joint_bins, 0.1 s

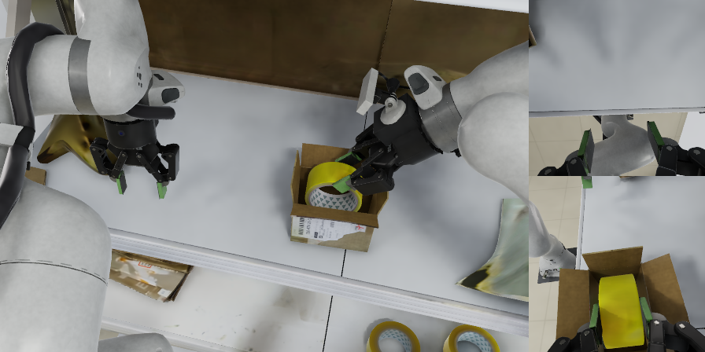R joints 45 -46 -18 -129 25 108 -62, 307 -52 568, 1 68 -73, 100 0 1, 47. L joints 21 -44 -14 -120 -8 70 8, 264 284 515, -13 0 -99, 5 -100 -1, 66. Camera -235 -14 1143, 67 11 -74, 16 -99 0

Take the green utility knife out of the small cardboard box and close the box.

129 127 126 129 129 127 127 19 128 133 126 132 127 126 126 190
